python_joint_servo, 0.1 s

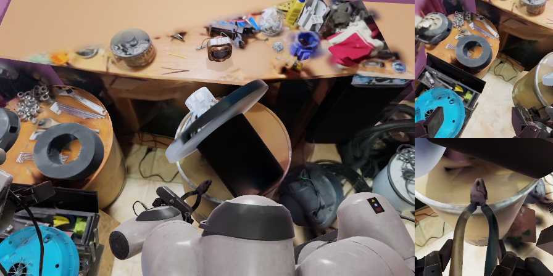R joints 84 45 -25 -125 -19 146 140, 324 47 -26, 27 -48 -83, -87 -49 0, 64. L joints 8 -63 3 -163 -2 128 10, 349 330 434, 47 1 -88, 1 -100 -1, 89. Camera 90 44 998, 40 -15 -90, -35 -94 0
right.servo_j([1.460, 0.781, -0.432, -2.184, -0.332, 2.555, 2.452])
right.gripper.move(0.064)
left.servo_j([0.142, -1.104, 0.055, -2.852, -0.032, 2.229, 0.172])
left.gripper.move(0.089)

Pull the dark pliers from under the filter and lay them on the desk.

right.servo_j([1.491, 0.599, -0.453, -2.295, -0.366, 2.542, 2.414])
right.gripper.move(0.024)
